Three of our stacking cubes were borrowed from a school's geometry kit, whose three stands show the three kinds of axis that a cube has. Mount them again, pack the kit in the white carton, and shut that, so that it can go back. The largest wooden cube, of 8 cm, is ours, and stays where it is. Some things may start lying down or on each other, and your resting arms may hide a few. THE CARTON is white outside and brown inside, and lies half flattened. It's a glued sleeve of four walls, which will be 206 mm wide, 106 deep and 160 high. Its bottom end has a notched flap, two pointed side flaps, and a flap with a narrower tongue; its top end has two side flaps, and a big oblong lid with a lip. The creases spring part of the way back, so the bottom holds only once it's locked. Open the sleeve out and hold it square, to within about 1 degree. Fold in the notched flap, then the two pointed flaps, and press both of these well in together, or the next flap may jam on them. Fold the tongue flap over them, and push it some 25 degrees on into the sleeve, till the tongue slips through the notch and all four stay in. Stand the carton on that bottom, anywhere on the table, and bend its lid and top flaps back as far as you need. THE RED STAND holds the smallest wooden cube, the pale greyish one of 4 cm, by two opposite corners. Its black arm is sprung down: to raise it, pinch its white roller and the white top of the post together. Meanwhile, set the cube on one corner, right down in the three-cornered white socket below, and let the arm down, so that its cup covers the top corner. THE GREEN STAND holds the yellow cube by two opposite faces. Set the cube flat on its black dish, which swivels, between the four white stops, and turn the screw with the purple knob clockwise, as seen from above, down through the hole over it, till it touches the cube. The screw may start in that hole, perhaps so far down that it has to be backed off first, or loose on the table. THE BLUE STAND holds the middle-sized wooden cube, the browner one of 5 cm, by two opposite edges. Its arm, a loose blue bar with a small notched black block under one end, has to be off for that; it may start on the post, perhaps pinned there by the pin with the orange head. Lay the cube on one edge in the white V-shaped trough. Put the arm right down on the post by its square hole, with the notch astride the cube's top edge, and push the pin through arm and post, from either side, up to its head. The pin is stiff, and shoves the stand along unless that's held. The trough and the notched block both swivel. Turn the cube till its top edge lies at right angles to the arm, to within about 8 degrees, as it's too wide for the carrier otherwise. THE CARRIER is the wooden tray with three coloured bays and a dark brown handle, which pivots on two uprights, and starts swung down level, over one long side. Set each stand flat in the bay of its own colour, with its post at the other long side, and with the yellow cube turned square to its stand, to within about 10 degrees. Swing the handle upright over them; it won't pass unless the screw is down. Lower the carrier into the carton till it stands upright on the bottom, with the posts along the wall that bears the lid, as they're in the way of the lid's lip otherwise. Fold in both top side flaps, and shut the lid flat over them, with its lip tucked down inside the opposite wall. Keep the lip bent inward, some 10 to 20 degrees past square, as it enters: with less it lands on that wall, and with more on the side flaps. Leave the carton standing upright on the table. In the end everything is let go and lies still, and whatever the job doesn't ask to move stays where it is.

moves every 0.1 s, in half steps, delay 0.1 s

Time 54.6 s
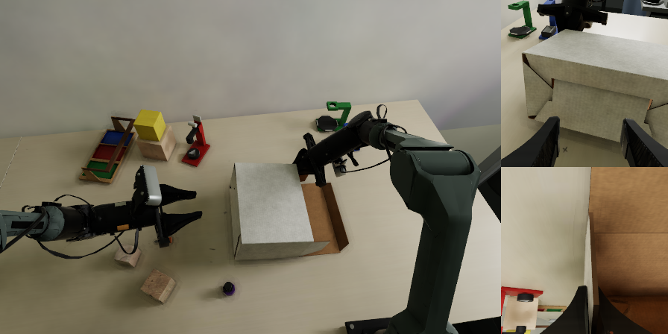C555 R525669358431572492512501401002 L469648325589530535537499407047

hold
hold
hold
R516472501507498491498 L477506556507482511500
R532442501512496481498 L453514611516464523500
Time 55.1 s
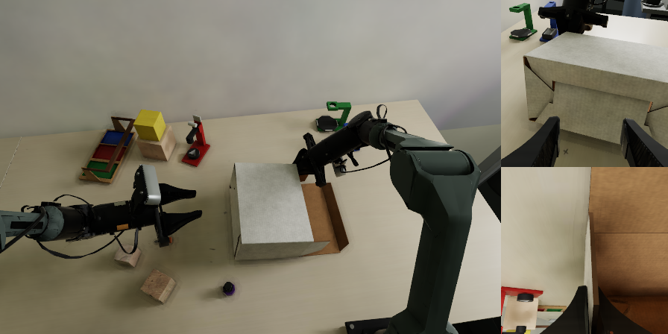C555 R526668358431572493513502401002 L469647326588529536538500407047

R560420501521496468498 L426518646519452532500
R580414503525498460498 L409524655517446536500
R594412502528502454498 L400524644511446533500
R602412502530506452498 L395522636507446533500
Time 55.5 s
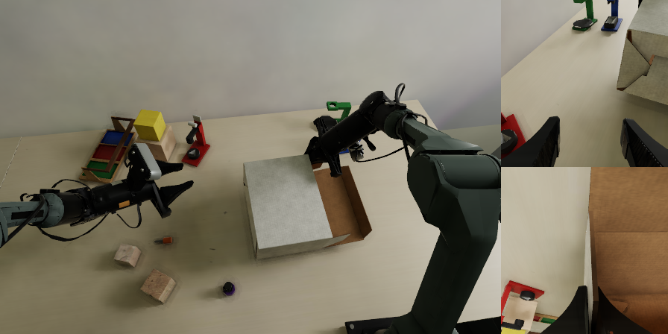C555 R537653359448585503519515403002 L457649350569537562560519422047

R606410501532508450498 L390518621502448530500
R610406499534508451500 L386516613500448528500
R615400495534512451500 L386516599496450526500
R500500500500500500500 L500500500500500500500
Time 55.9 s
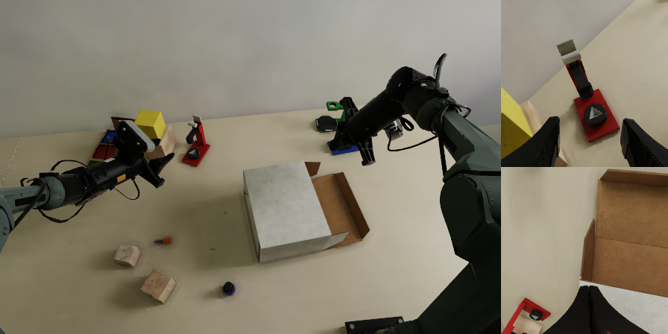C555 R552638358470593519523527406000 L442650367546543578574530440047

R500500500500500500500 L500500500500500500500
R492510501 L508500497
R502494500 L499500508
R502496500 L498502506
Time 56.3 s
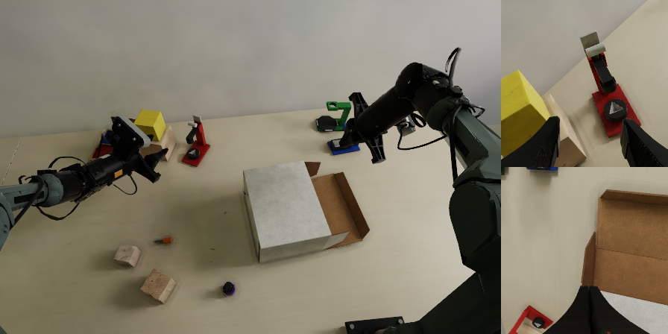C555 R555636358472594521523528407000 L439649369543543580576531443047

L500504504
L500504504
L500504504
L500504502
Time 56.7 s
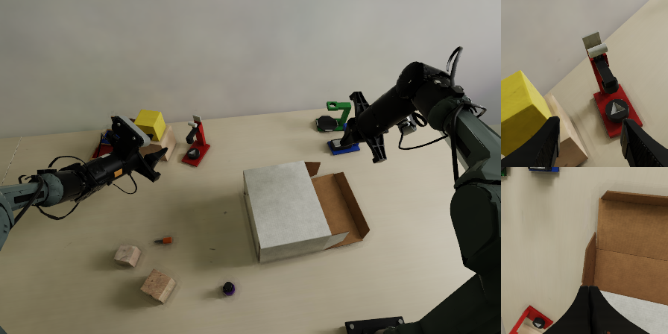C555 R555636358473594522523528407000 L439649369542543580576531443047

L502504502
L504504500
L504502500
L502504500
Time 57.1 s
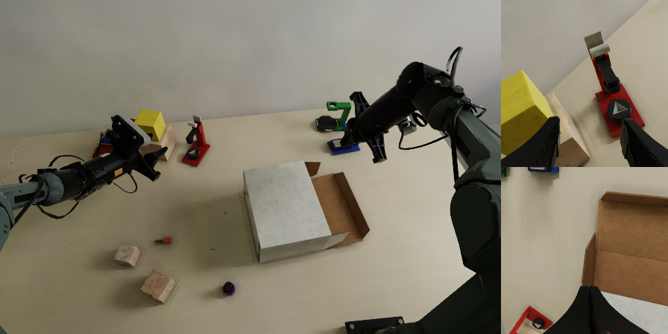C555 R556636358473594522523528407000 L439649370542543580576532443047

hold
hold
hold
hold
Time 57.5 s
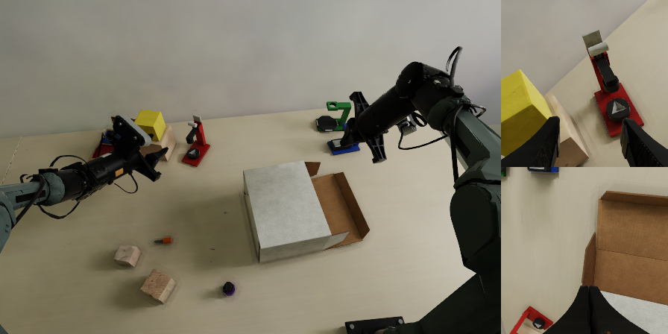C555 R555636358473594522523528407000 L439650370542544580576532443047

hold
R501456532516502499530 L453498532497480508500
R505410565532504501530 L406500565497460516500
R506372579542506501520 L373502578490446519500
R508360575544506502500 L364506571486444519500
R508384547536504503500 L365510551481444512500
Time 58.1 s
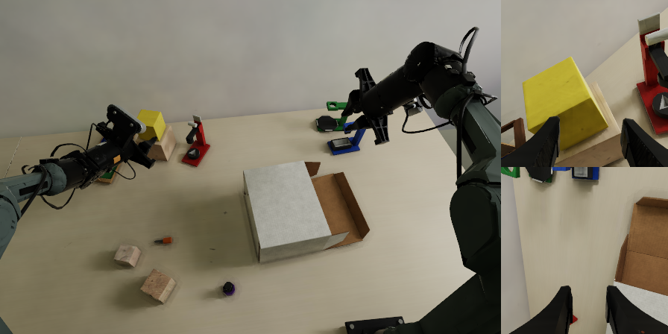C555 R556620369474588540521546413029 L424650381518549585583539460047

R510406521528502504500 L373514538477448508500
R513452489514500505500 L390518521472452504500
R513482467503496506500 L401518512470456500500
R511526435489494509500 L420520499467460491500
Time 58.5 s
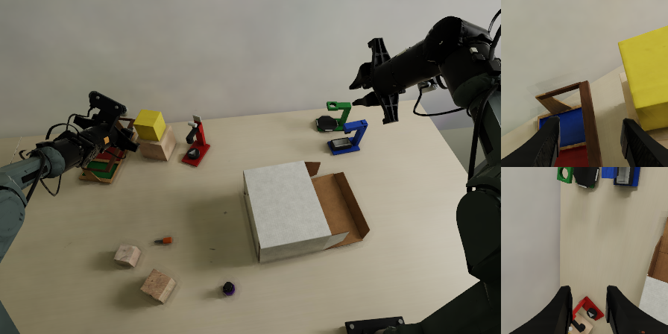C555 R557610370473583549520554418029 L408651387494559581589539477047

R509558412479492510500 L432522492465468487500
R503576392475492514500 L455522484465472481500
R498582379473490516500 L470522479464478479500
R490582375472492520500 L488518477464484475500
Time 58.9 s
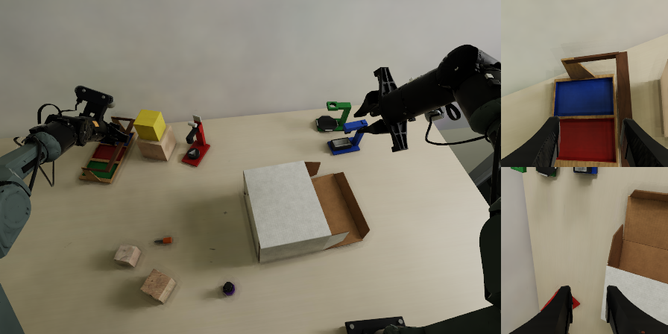C555 R559620355467587537519545413029 L399654387485574566595530488047

R484582374472492522500 L504514474464490471500
R478588382470492522500 L520508472467498467500
R475596388466492521500 L535504471467502463500
R474606398462492519500 L524500480478502474500
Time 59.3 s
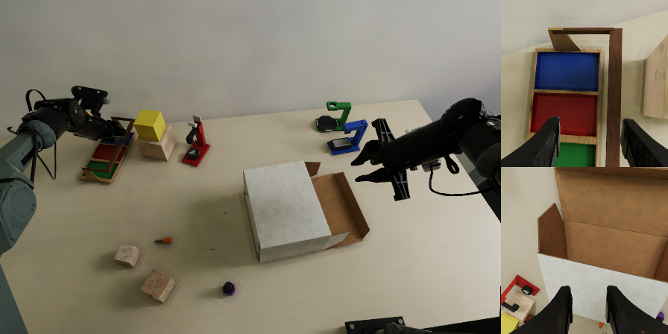C555 R556638331456588518519528406029 L402656383498588548599509489047

R474612406460492519500 L511500487487502487500
R472612405458492519500 L497500494496500496500
R472610401456494519500 L492500495
R481570436473496514500 L490500497
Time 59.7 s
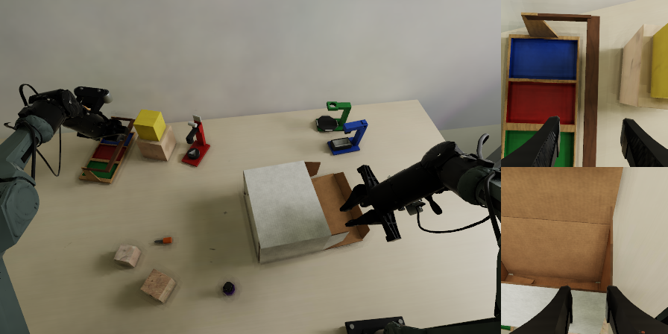C555 R552654316449586496522509403029 L404656382503590543599503487047

R488532469487500509500 L490500497
R496506496498502506500 L492500497
L496500498
hold
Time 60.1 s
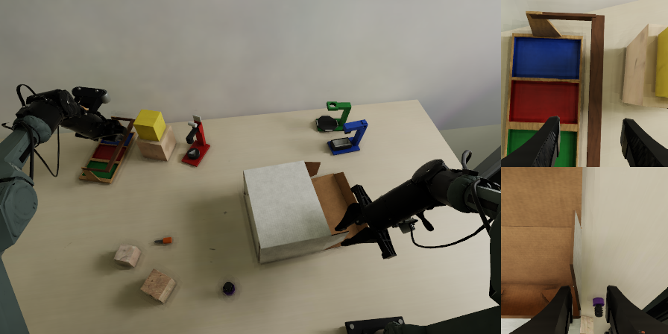C555 R551660310446584489523501403029 L403656381503590543599502488047

R496502502
hold
L500496502
L500496502
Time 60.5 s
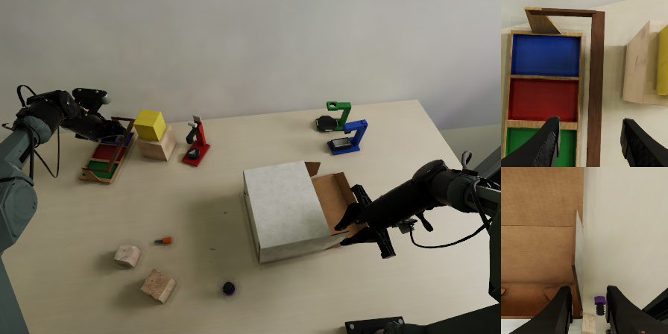C555 R551660310445583489522502402029 L403656381503590543599502488047

L500496502
L500496502
hold
hold
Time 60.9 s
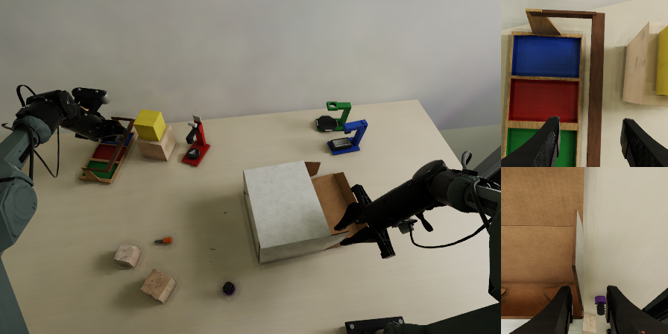C555 R551660310445583489522501402029 L403656381503590543599502488047

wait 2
R488512497 L504526504
R480520496 L507550509
R478524498 L509562509
R476528502 L509566511
R476528504502502500500 L509558513
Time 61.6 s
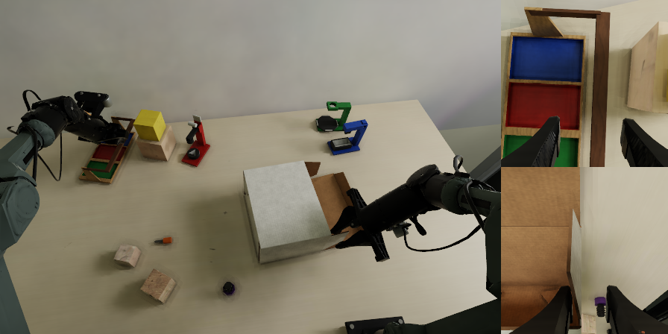C555 R547664309444582488521501402029 L403662383502590544599503489047

R478528504 L511548513
R486518505 L511530513
R488516503 L511514511
R488514503 L511506509
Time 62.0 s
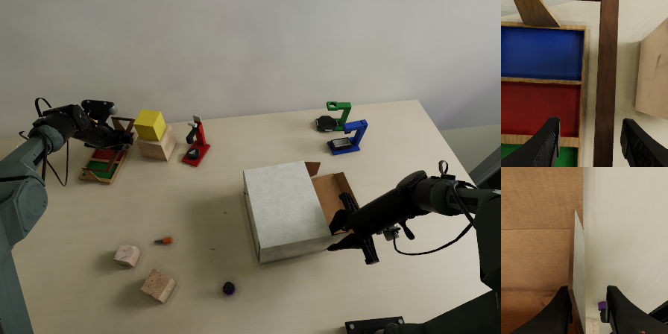C555 R545667309444582489520501402029 L403668383503590543599502489047

R488514501 L509504507
R488514503 L510506505
R488514503 L508506503
R488516501 L506504502
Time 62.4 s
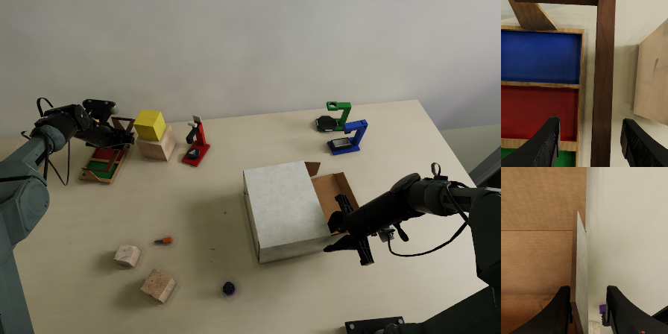C555 R543669309444582489520501402029 L404668384503590543599502489047

R492510501 L502502502500502498460
R496506502 L500500500500502498460
L498500498500500500470
L496500498498500500489
